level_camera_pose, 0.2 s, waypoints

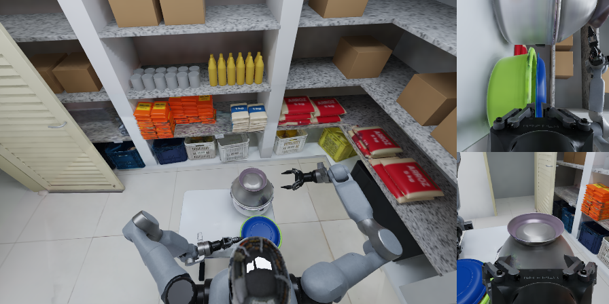R 279 988 655, -88 45 19, 21 1 98, 92. L 44 1179 398, 96 6 28, 6 -100 2, 12. Camera 1283, -2 75 66, 100 3 0
R570747414412545519521501598092 L511795349596506528506400502012

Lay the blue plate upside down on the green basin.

R570747414413545518521501598092 L511792349594520528520402505021
